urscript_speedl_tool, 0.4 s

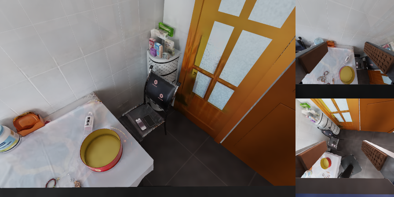R 510 253 222, -1 84 55, 76 36 -54, 75. L -631 228 359, -30 66 68, 74 -28 61, 75. Base. Camera 1013, -1 75 66, 100 1 0

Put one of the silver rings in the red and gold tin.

speedl(in_tool([0.000, 0.000, 0.000, 0.00, 0.00, 0.00]), a=5) # right
rq_move(1) # right
speedl(in_tool([0.053, 0.045, 0.150, 0.26, 0.07, 0.02]), a=5) # left
rq_move(0) # left
set_base([0.000, 0.000, 0.003])
